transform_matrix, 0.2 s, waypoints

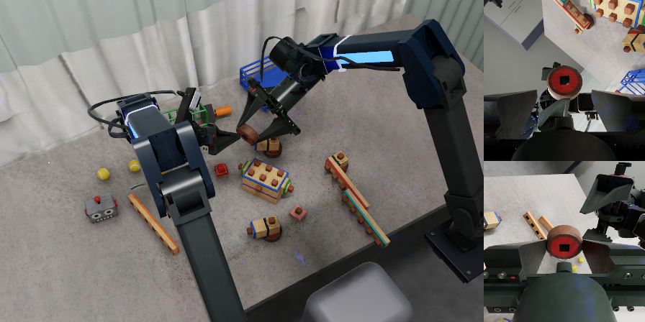R 394 10 241, -11 89 -44, 54 42 73, 51. L 400 59 252, -15 -93 -33, 78 9 -63, 67. Camera -169 354 1037, 51 -29 -81, -51 -86 -1
right matrix: -0.833 0.541 -0.113 0.394 0.155 0.425 0.892 0.010 0.531 0.726 -0.437 0.241; gripper: 0.051
left matrix: -0.613 0.775 -0.154 0.400 0.349 0.090 -0.933 0.059 -0.709 -0.625 -0.326 0.252; gripper: 0.067

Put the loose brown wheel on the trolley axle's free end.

right matrix: -0.836 0.536 -0.115 0.394 0.147 0.422 0.895 0.010 0.528 0.731 -0.432 0.243; gripper: 0.010
left matrix: -0.610 0.778 -0.150 0.401 0.343 0.088 -0.935 0.059 -0.715 -0.622 -0.320 0.254; gripper: 0.068
